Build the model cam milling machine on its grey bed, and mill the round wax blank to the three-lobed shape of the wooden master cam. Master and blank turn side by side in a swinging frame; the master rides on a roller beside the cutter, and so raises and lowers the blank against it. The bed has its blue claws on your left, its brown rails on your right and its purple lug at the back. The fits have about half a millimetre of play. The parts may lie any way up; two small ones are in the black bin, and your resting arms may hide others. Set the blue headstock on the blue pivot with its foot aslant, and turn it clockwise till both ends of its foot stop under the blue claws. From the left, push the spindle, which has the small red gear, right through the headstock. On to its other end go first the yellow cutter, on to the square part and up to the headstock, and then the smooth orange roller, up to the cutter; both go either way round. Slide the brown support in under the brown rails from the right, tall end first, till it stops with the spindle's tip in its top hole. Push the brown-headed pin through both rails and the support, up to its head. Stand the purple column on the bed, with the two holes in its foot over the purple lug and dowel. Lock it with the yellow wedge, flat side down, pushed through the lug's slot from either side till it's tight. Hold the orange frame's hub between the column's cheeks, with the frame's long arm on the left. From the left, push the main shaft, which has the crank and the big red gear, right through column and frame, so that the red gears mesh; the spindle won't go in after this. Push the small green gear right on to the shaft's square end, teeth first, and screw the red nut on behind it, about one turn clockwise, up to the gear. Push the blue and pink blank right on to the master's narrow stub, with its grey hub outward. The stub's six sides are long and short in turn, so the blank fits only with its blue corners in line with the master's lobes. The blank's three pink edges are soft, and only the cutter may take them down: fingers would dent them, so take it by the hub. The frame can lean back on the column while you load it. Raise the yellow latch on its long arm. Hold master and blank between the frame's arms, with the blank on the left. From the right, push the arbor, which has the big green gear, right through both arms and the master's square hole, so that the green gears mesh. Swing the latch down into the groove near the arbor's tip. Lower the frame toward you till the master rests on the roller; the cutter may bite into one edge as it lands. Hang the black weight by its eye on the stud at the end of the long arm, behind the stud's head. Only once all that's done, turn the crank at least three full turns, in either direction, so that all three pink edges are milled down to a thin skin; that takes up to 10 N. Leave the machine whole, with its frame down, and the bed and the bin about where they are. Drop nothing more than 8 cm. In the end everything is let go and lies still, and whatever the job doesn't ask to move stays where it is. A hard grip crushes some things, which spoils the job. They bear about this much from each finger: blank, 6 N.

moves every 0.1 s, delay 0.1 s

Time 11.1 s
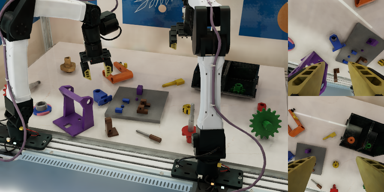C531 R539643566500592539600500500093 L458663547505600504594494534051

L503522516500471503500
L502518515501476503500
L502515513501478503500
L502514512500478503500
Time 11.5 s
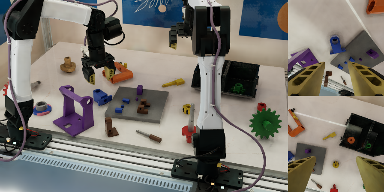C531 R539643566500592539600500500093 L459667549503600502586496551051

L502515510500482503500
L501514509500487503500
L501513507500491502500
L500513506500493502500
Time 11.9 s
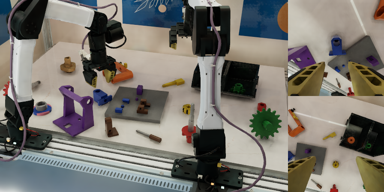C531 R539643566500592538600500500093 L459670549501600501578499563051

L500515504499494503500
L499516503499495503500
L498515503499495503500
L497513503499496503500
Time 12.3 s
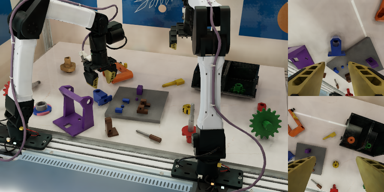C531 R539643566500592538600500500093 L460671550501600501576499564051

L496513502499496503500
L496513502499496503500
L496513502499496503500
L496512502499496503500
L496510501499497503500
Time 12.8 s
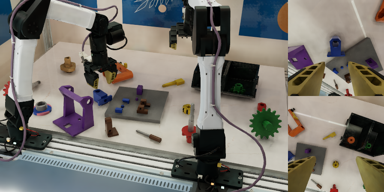C531 R539643566500592538600500500093 L460673550500600500575500566051

L497506501
L498502502
L498501502
hold
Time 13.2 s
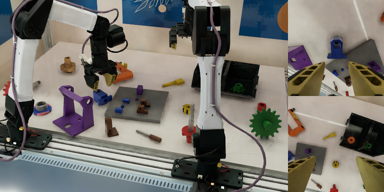C531 R539643566500592538600500500093 L459674550499600499574501567051

hold
hold
hold
L499503500
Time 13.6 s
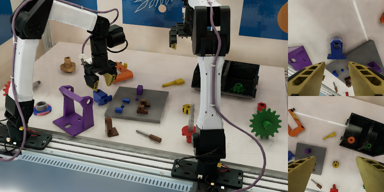C531 R539643566500592538600500500093 L459674550499600500574501567051

L499506501
L499509501
L500511502
L500511503
L501510504
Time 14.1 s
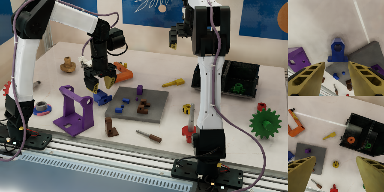C531 R539643566500592538600500500093 L459678549498600499574502567051

L501509504
L501509504
L501506503
L501504503
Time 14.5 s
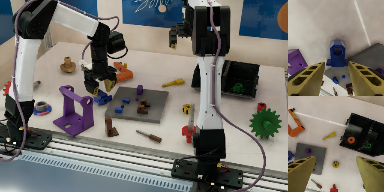C531 R539643566500592538600500500093 L459681550498600499574502567051

L501502502
L501501502
L500501501
L500501501
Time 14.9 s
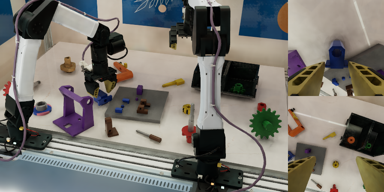C531 R539643566500592538600500500093 L459681550498600500574502567051

hold
L500502501
L500502501
L500502501
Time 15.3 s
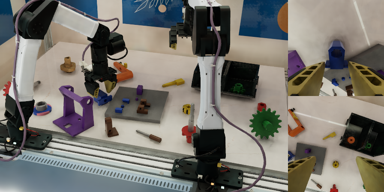C531 R539643566500592538600500500093 L459682550498600500574501567051

L500503500
L500504500
L500506500
L500507500
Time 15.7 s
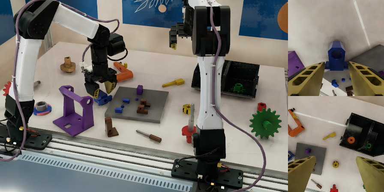C531 R539643566500592538600500500093 L459683550498600500574501567051

L500507501
L501506501
L501504501
L501503501
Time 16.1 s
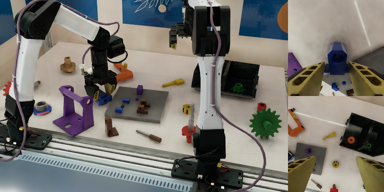C531 R539643566500592538600500500093 L459685550498600500574502568051

hold
hold
hold
hold
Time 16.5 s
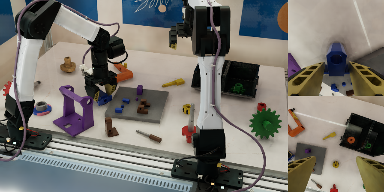C531 R539643566500592538600500500093 L459685551498600500574501568051

hold
L500499500500500500460
L501499500501499500460
L501499500501499500469
L501499500501499500472
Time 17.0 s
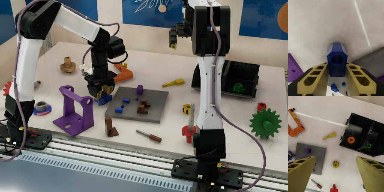C531 R539643566500592538600500500093 L459686551498600500574501568030

L502483501501499499472
L503468502502499498472
L502467500501500499490
L500467500500500500490
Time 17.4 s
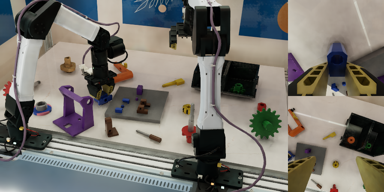C531 R539643566500592538600500500093 L459685551498600500574502568030

L499473498
L499476498
L500479499
L501479500
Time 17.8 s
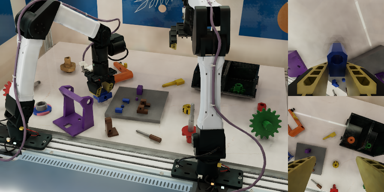C531 R539643566500592538600500500093 L458682550496600498574504568030

L502479501502500497490
L502479501502500497490
L502481501502500497490
L502486501
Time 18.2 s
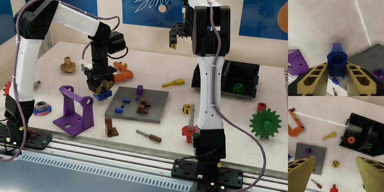C531 R539643566500592538600500500093 L459678551498600500574502568030

L500494499
hold
L500502499
hold
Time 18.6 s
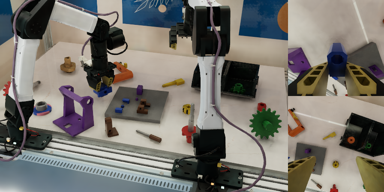C531 R539643566500592538600500500093 L459677551498600500574501568030

hold
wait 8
R497501501499502504468 L507498505503503497490
R493502501499504507468 L513494511505507494490
R492503502498505509483 L517489513507511491490
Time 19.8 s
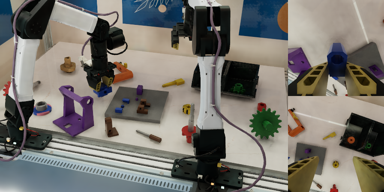C531 R539643566500592538600500500071 L459677551499600500574501567030

R491505503498506510500 L520484515509515490490
R490506503497507511500 L524476517511518488490
R490507504496508512500 L527470518512521486490
R490509505496509513500 L529468519513523485490
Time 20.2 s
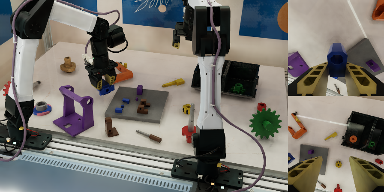C531 R537643566497592538600506494062 L462675553504600504582494557030

R489511506495510514500 L530469520513525486490
R489515506493511515500 L529471519514525487490
R488517507492511516500 L529472519514526488490
R488518506491512516500 L529471519515526488490
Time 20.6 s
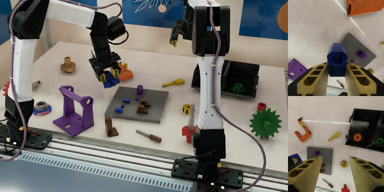C531 R534643567490592538597517484062 L468669556515598510592482535030

R488517505491512517500 L529468519516526488490
R488516505490512517500 L529466519517525487490
R489516505490512517500 L529465519518525487490
R490516504490513516500 L530464519519525487490
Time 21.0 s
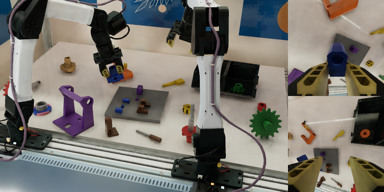C531 R531645569484592536593526475062 L472665558523596514596476514030

R491517503489513516500 L531463520519525487490
R492516503489513516500 L531462520520525488490
R492516504488513517500 L531462520521525488490
R493516503488514516500 L529468519521525488490
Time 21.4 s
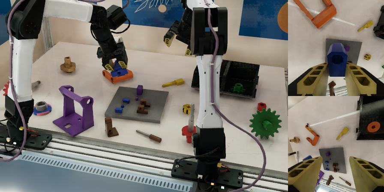C531 R527646570476591533585536462062 L478659562532593519594470486030

R493516503488514516500 L529474518520525489490
R492515502487513516500 L528488517519524491490
R491515503487513516500 L527501516518524492490
R492515503487513516500 L528508516518524493490
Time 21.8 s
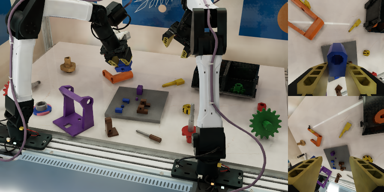C531 R525648570470590530577542452062 L481657564540589522589469466030

R492516502486513516500 L528514516518524493490
R492515502486513516500 L529513518519524493490
R492515502486513516500 L530513519520523492490
R491515501485512516500 L529512518521523492490
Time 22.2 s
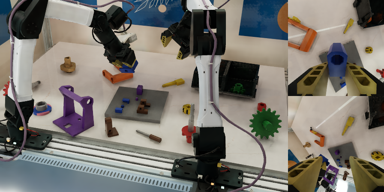C531 R522649571462588527565546439062 L486661566548584525577474442030

R492514501485512516500 L529510517522523492490
R492514502485512516500 L528508517523522492490
R492514501485512516500 L528507516523522492490
R492514501484512516500 L527506515524522492490
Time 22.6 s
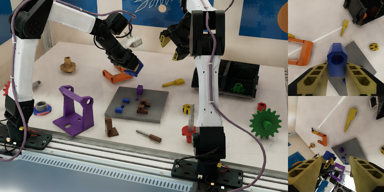C531 R519650572455586524553548430062 L490665568555579528563483424030

R491514501484512515500 L526505515524522492490
R491515502484512515500 L525504513525521492490
R490515501484512515500 L524503513525521492490
R491514501483512515500 L523502511525520492490
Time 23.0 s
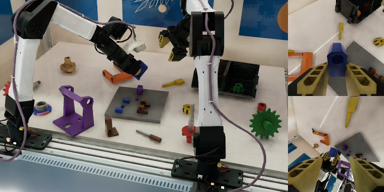C531 R516652573449583522541545421062 L493668570562573531548497412030

R492513501484511515500 L522501511524519492490
R493512501484510514500 L520499510523517492490
R494512500484510514500 L519498509522516492490
R494512500485509512500 L519495508520514492490
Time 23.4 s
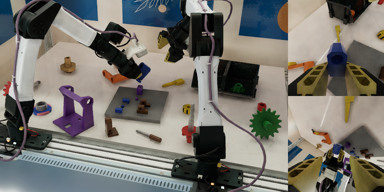C531 R513652574444580519529541414062 L495670571568566533534512407030

R494512499485508511500 L518494508519513493490
R494514499488505509500 L517493507516511493490
R493516499490503507500 L515494506513509494490
R492518498491502506500 L514495505510507494490
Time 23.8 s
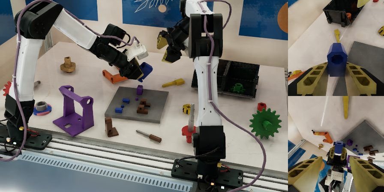C531 R512652574441579518523538410062 L497669572572561534526522406030

R492520498491501505500 L512496505509506494490
R491522498491500505500 L512497504508506495490
R490522498492500505500 L511497504508506495490
R491522498492500505500 L511498504506505495490
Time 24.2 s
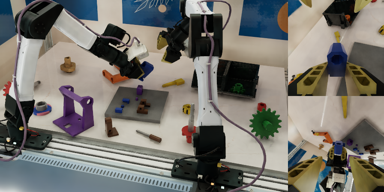C531 R512653574441579518522537410062 L498669572573559534523526406030

R492520498493500505500 L511498504505504494490
R494518499493500505500 L510498504505503494490
R494517499493500505500 L510497504505503494490
R494516499494500505500 L510498503505503495490
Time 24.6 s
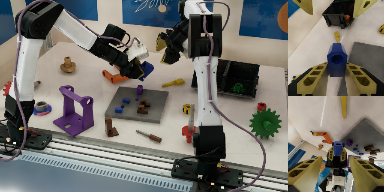C531 R511655574440579517521535409062 L498669572574558534522527406030

R495514499494500504500 L509498503504503495490
R497508499496500503500 L507496503503502496490
R498503499 L506493502503501496490
L504492502503500497490
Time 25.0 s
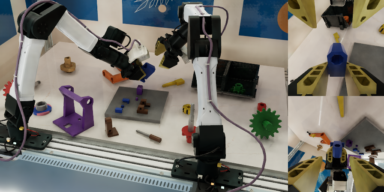C531 R510659574438577513520532407062 L500670572576556534520528406030

R500497500 L502495502
R501498500 L501497501
R501498500
R501498500
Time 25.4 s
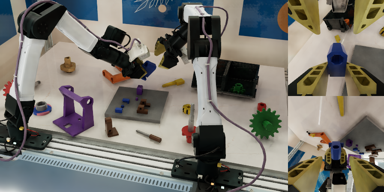C531 R510659574437577513520532407062 L500668573577554535521530407030

R501498500
R501498500
R501498500
R501498500
R501498500
R501498500
R501498500
hold
R501498500
R501498500
R501498500
hold
R499495500502500499500
R496493500503500499500
R494493501504500500500
R492492501505501500500
R489500501504500500500
R488504502503500499500
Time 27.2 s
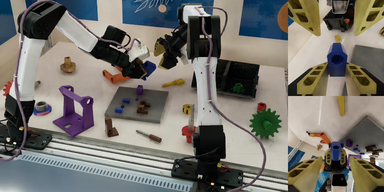C531 R509660574437577513520532407062 L500669573577554535521530407030

R490502503503500499500
R492506503
R494510502501501499500
R495512501
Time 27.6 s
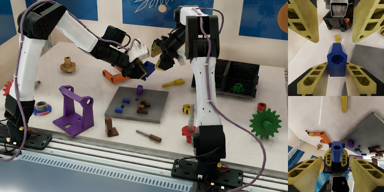C531 R506662574437576513520533408062 L500669573576555535521530407030

R495511501500501499500
R496509501
R495509502
R494511501499500498500
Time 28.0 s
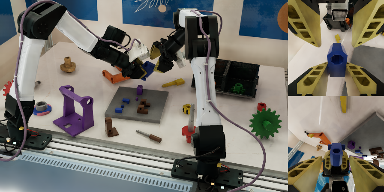C531 R505663575437576514519533407062 L500669573576555535521530407030

R493514501
R494514500
R497514501
R499514501
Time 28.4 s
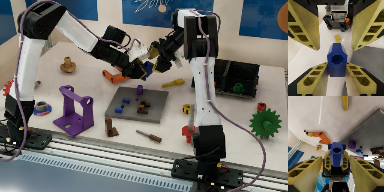C531 R503663575437576514520533408062 L500669573576555535521530407030

R499514501
R500514501
R500514501
R500514500
R499513499
